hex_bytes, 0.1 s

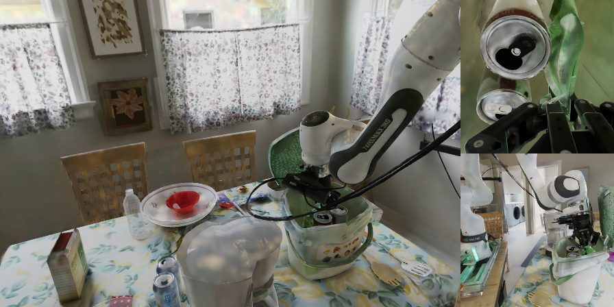R 259 527 828, 17 94 29, -71 -9 70, 11. Camera 710, -2 37 93, 100 7 0

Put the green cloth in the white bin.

800800800800800800B56
